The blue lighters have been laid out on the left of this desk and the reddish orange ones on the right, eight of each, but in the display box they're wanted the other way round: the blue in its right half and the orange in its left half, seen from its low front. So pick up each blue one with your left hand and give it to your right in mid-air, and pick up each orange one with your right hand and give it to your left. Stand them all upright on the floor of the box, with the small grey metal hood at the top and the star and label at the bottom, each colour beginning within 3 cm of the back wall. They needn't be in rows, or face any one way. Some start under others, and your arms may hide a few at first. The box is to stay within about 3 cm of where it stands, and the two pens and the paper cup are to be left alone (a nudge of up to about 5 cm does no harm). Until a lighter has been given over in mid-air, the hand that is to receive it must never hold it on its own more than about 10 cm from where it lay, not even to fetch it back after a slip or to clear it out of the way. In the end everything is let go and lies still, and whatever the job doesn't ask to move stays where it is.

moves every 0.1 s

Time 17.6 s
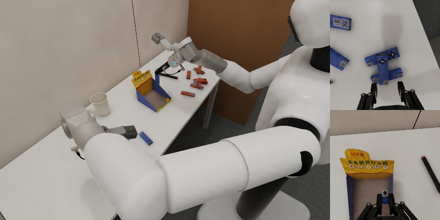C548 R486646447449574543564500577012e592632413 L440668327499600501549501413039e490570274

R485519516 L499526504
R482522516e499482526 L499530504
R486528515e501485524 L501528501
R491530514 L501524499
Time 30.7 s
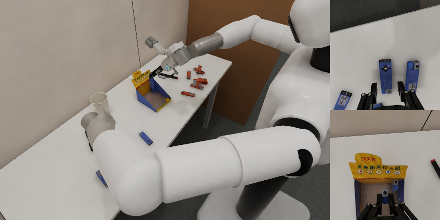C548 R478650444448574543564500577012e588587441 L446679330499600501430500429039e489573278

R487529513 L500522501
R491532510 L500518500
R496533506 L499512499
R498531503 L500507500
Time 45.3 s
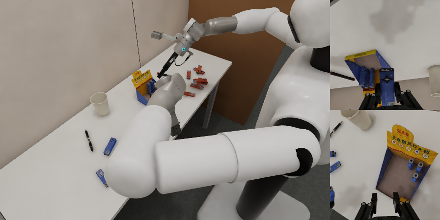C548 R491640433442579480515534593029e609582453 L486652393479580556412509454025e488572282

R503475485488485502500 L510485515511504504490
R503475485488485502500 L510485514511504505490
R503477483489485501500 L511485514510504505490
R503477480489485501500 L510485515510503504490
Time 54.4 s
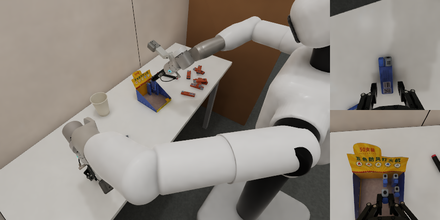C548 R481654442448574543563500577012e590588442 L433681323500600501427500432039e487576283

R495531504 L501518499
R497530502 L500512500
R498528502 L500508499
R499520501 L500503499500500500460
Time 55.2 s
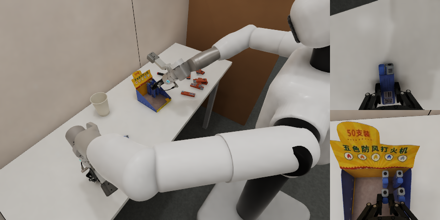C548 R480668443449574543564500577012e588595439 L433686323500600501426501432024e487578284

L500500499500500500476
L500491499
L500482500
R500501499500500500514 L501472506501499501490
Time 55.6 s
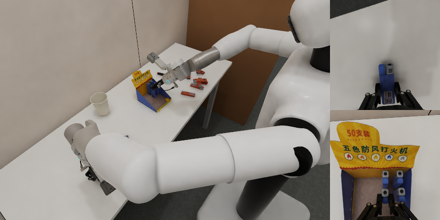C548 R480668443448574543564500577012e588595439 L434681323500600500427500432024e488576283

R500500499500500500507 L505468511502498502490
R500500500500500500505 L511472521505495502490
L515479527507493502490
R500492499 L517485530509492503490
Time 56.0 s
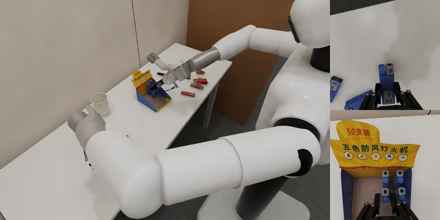C548 R480668443449574543564500577019e588595439 L439672331497600507433503426024e489572277

R501484499 L517487531511491503490
R501477499500500501511 L519488530512490502490
R500474499499501502511 L518488530512489502490
R502475495498501503507 L519488530512489500490
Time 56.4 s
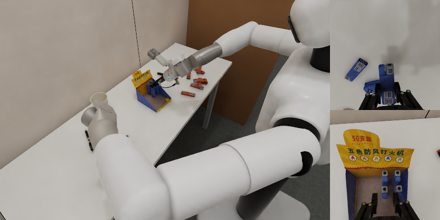C548 R482661442449574543564500577029e589592441 L446668344492597523446515417024e491571270

R503475492498501505500 L519489530512490498490
R505477489497502508500 L518489530511490496490
R506479487496503510500 L519489530511490495490
R508482486495503512500 L518489530509490493490
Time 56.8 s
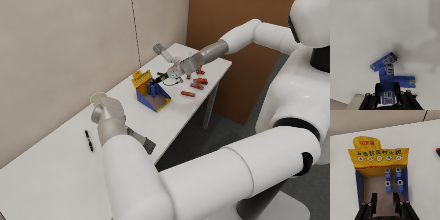C548 R484654438442570542566511574029e594591444 L454664356493593537461531413024e492572268

R509485485494503513500 L519490529508490491490
R510487484494503512500 L518490530506490490490
R510486484494503512500 L519490529505491489490
R510486483494503512500 L518490530504492488490
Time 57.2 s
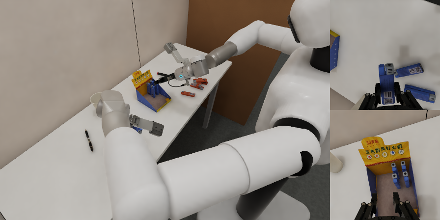C548 R488649431432562539566528570029e600594447 L463660368502590544480544412024e490571272

R511487484494503512500 L517491529502492487490
R510487483494503513500 L517490530501492487490
R511487484494504513500 L517489530500492487490e495506520
R511488484494503512500 L517488529499492487490e495507521
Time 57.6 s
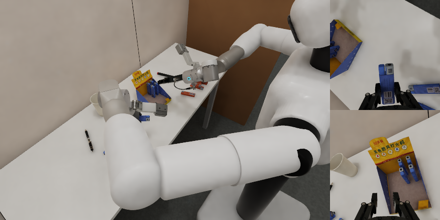C548 R492644425423551538562545564029e604598449 L470656380515588545501546411024e488572281

R511489484494503512500 L518488530500492487490
R511489484494503512500e504504501 L517486530499493487490
R512491483494503511500e502503500 L517485529498493486490
R511490485495503511500 L515483529498492487490
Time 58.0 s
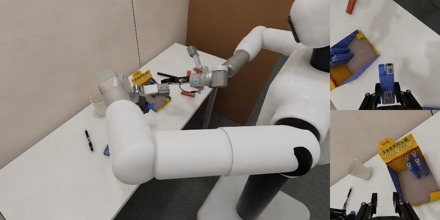C548 R496638419417540539555561556029e606601449 L478651391528584546520541411024e487573291

R511490484495503512500 L515484527497492487490
R512492483495503511500 L515483527497493488490
R511494484495502509500 L513484524497493490490
R507496489496501506500 L509488517498495493490
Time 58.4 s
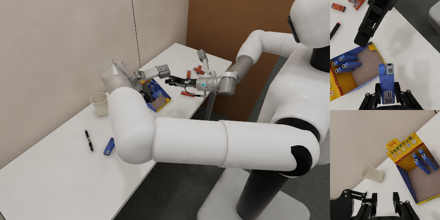C548 R500634413413529540547573550029e606604447 L484645401537581545536532412024e487573299

R506496491497501504500e506517495 L507490514499497495490
R506495492498501503500e507521494 L507490513499498496490
R505495493497501503500 L507491512500498497490
R503494496498501503500 L505492510500498498490
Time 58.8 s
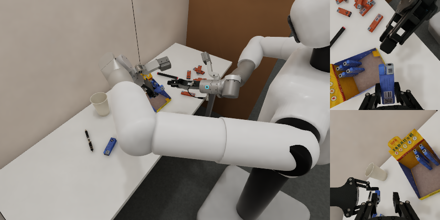C548 R503633410412526540544576548029e607610445 L487642405540580545541529413024e487572303

R502493497499501503500 L504493508500499498490
R501495498e509520493 L503494506
R502496497e512525491 L502495505500499499490e502492505
R504497498498501501500 L502495506e502491506
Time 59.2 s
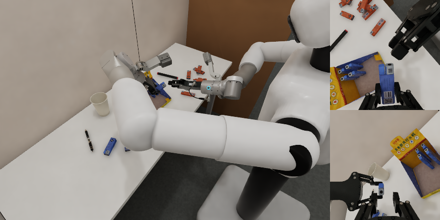C548 R504632408412525540543577548029e610616443 L489640408541579545542527414024e487571305

R503494497498501502500 L501496505500499500490
R503493497 L502495506
R501494498e508518491 L501496504
R500495500e508517492 L500497503
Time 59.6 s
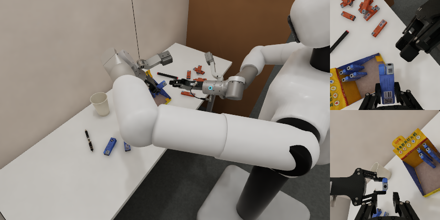C548 R505631407412524540542577547029e611619442 L490639409541579545543527414024e488570306

R501499502 L499497501
R500496502 L500497501
R499496503 L500498501
R499496503 L500498501
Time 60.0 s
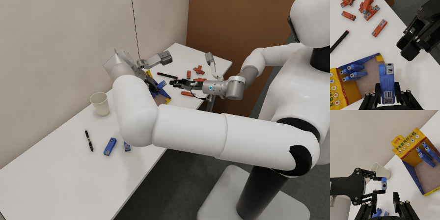C548 R505631407412524540542578546029e612621441 L490639409541579545543527414024e488570306

R500498502 L500498501
hold
hold
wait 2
R495501502
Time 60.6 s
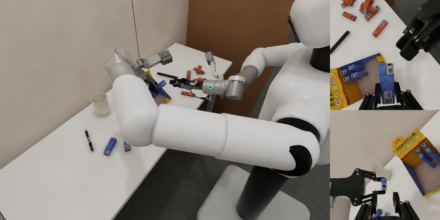C548 R504630407412524540542578546029e612621441 L490639409541579546543527414024e488570306

R490502504500501501500
R485503506e499509493
R482504507e500510492
R485506508
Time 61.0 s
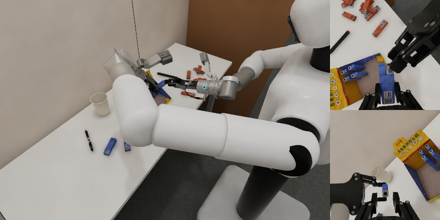C548 R499632410412523541542578546029e611623439 L490639409541579546543527414024e488570306

R488504506
R492502504 Le502494504
R494501502 Le502493504
R496500501500500501471e502506496 L499502499
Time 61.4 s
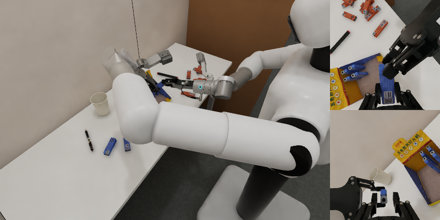C548 R496632411412523541542578546023e611624438 L489638409541579546543527414024e488568307

R497499500500500501471e502507496
R499501500500500500483
R500501500500500500489
R500501500500500500489
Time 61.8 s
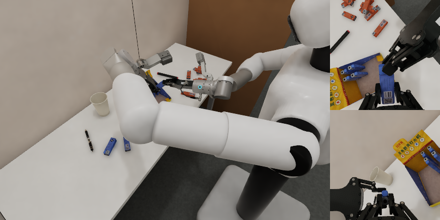C548 R495633411412523541542579546011e611625437 L489639409541579546543527414024e488568307

R500500499500500500489
L500499500500500499516
L500499500500500499516
L497493496500500500513
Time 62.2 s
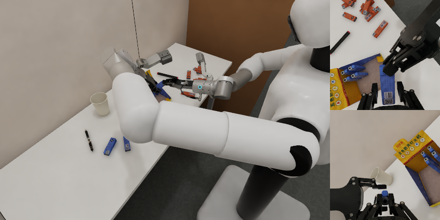C548 R495632411412523541541579546011e611625437 L490638409542579546543527414037e488568306

L493488492
R503501502 L487486487501502502500e501488492
R507501505 L485487484503504504500e501488489
R506502508501499498490e512504502 L480498480504507510500
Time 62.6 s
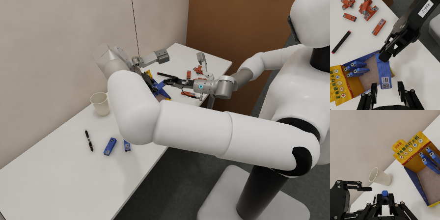C548 R497633412412523541542578546011e613625438 L485634404540579546537532413038e488564303

R503503509501499497490e511503502 L482506480506510513500
R502503511501499496490 L485511480506511513500
R501502511503498494490 L485512480505511513500
R500500512505498492490 L486514481505512514500
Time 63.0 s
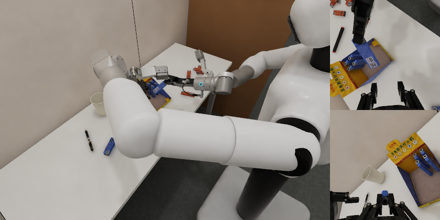C548 R498636416413530539547573550011e616624440 L478638397531583547513545412038e488564296

R499499512505498491490 L486515482505512514500
R499499512505498491490 L487516481504511514500
R499499512505498491490 L487515481503511514500
R499500512505497490490 L487515481503512514500
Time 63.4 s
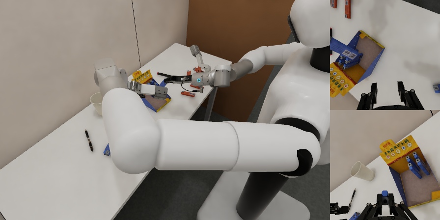C548 R497637420417540538555561556011e615619443 L473644390521586548487551415038e488564290

R499500513505497490490 L487515481502512515500
R499500514505498491490 L487516481501512515500
R499500513505498491490 L488515482500512514500
R499500513505498491490 L488516482499512513500
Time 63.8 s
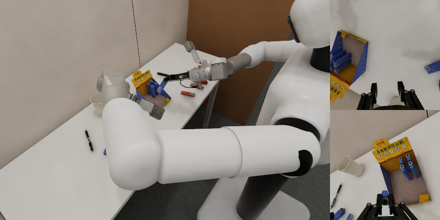C548 R497639424422550537561549562012e613615445 L467650383509588546460546421038e488565284

R498500513505498491490 L488517481498512513500
R498501513505498490490 L488517481496513513500
R498500512505498490490 L488517481494513512500
R498499512505497491490 L488517481493513510500
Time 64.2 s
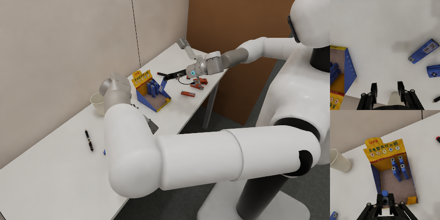C548 R497641428429559538565535568012e611610447 L461657375501592539437531429038e489567282

R498500512505497491490 L488517481491514509500
R498501513505498491490 L487517482490514508500
R498501512505498490490e489478505 L487518482490515507500e497506510
R499501511505497490490e489476505 L488518483489515505500
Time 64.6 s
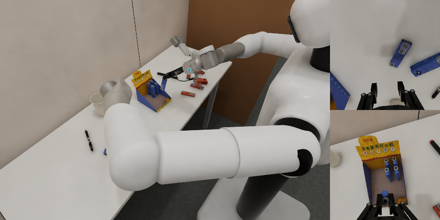C548 R497642432436567539566521572012e608604448 L456663368497596526419513442038e488568286

R499501511506497491490 L491515487490513503500
R500503507504498494490 L493509493493508502500
R500504506503498494490 L495510493493508501500
R500505507504498492490e491479502 L495510493492510501500
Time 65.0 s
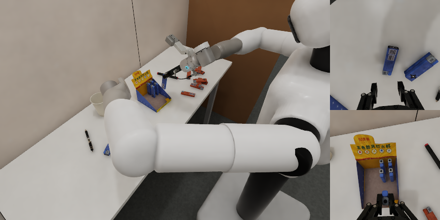C548 R497643435442571540565511575012e605600448 L454667365497599516411505455038e487568292

R500503507504499493490e491476502 L496510493492509500500e501494521
R499500508504499495490 L497509495493509500500e501493523
R500503508503498496490 L495507496492510501500
R500504507502499496490 L497506498493509500500
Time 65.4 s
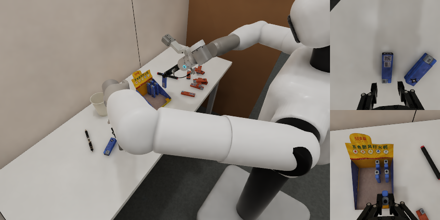C548 R496644438446573542564504576012e602593449 L453670363499600506405501468038e488567300

R501504507502499496490e496481501 L498507498495507500500
R500503507502499497490e496479502 L498508497496506500500
R500500507 L498506498497503500500
R501501503 L498503499
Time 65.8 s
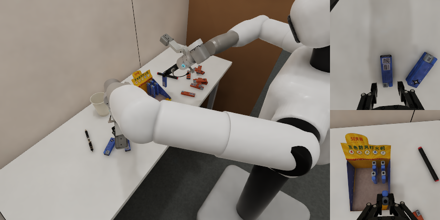C548 R496644440448574543564501577012e601589449 L453672363500600501403500475038e488567305

R501502500 L499501499
R501502500 L499501498
R501502500 L499501498
R501502500 L499501499
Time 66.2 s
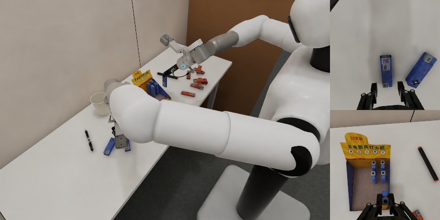C548 R496644440448574543564500577012e601589449 L453672363500600501403500475038e488567306

hold
hold
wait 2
R496507503 L500507500
R492513507 L500514500
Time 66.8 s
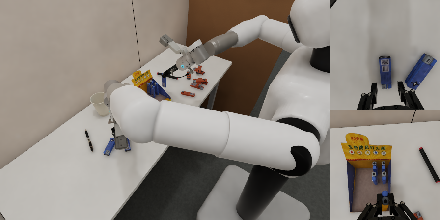C548 R495646440448574543564501577012e601589449 L452674363500600500403500475038e488568306

R491523510 L500520500
R490528510 L500523500
R494532508e492505495 L500522500
R496533506e494506495 L501518500
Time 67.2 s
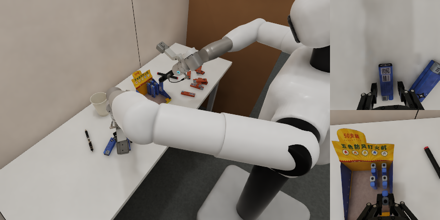C548 R491656444448574542564501577012e598592447 L452683363500600500403500475038e488573308

R498530505 L500512500e499512499
R499529503 L500508500e499510497
R501523502 L501504502501499499461
R501516501 L500501501501500500461
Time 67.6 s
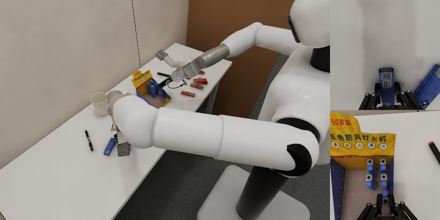C548 R490666445448574543564500577012e597595445 L452686363500600500403500475025e488576308

R500509501 L500500501501500500474
R501507501 L501499501500500500476
R501504501 L500499501500500500476
R501503500 L500500501501500500476
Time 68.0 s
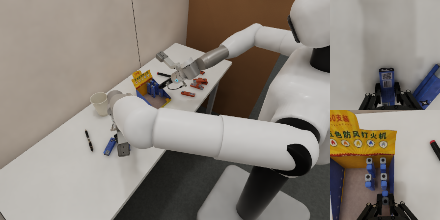C548 R490668445448574543564500577012e597596445 L452686363500600500403500475024e488576308

R501503500 L500491501
R501503501 L501482500
R501502501500500499514 L501474503
R501502500500500499507 L502472505502500500490
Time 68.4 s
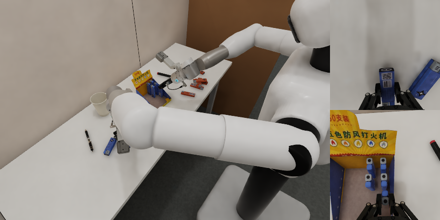C548 R490668445448574543564500577016e597596445 L453679363500600501403500475024e487573305

R501502500500500500505 L507473510505499501490
Re498494500 L511476513507498502490
R501492500e499490502 L516479517509499502490
R500481500 L517481518511499502490
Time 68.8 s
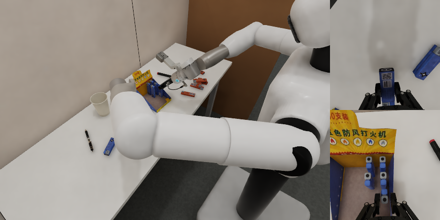C548 R491667444449574543564499577019e597594446 L458670369497599511404500472024e487569298

R501476499499500500511 L518482518512499502490e502487480
R500472498498499501511 L518483518512499503490e502487482
R498470495495493502507 L517484516511499504490
R499471493492489502500 L519485516511498502490
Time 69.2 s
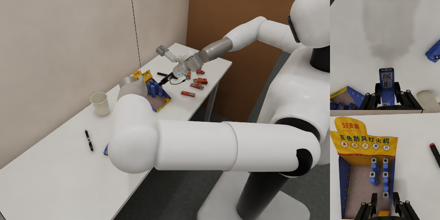C548 R492658442446577535558503582029e601589448 L465664376492596528405501470024e488566290

R499470493490487502500 L519484518511498502490
R499471492488485502500 L518484519512499503490
R499471492488485502500 L519484518512499503490
R499471492488485502500 L520484517511498502490
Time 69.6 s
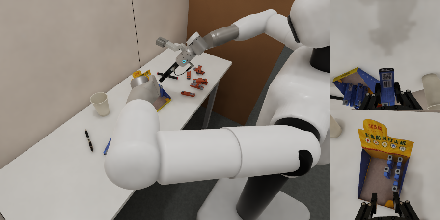C548 R493649438441580509537518591029e609584453 L472658384488589543405503467024e488566284

R499471490488485502500e515498505 L520484518511498502490
R499471491489485502500e511500504 L519484519512499502490
R499473489488485502500 L519485518512499502490
R500475489488486502500 L519486516511498503490
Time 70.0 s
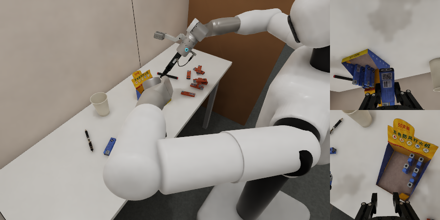C548 R494640432442579481515534593029e612583454 L479651391483580557406505465024e489567280

R499474489488486502500 L520485516511499503490
R499475487488485502500 L520485517511499502490
R499476484488485502500 L519485517511498502490
R499477482488485502500 L520486517511499502490e498510501
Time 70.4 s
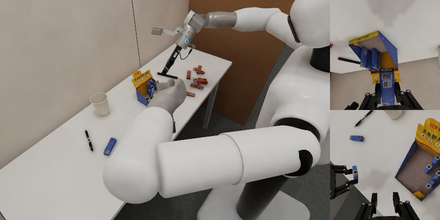C548 R495633425449573455493549587029e610582453 L486645399478569569407507464024e489569280

R499481484490488501500e486486495 L518489514508500501490e498509503
R498485488493491501500e488483495 L514492510505499500490
R500493493496493501500 L510493509503500501490
R500494494496494501500 L509494508502500501490
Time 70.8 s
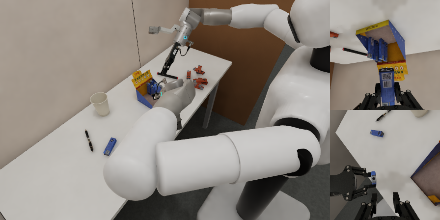C548 R496628420455567441481558579029e605578452 L491641403476563574407508463024e488571281

R500495495497496500500 L506495505
R499495495498497500500e495487497 L506496504502500500490
R500495494498497500500e496485497 L505496505
R500495496499497500500 L506497505
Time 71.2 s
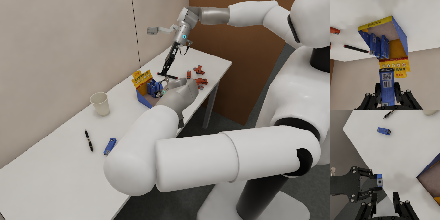C548 R496626418459565436478561576029e603575450 L493640405476562575407508463024e488571283

R500495495498498501500 L506496505501500500490
R500496496 L504497503
R500497497e499492499 L503499501
R500498499e498492498 L501499501
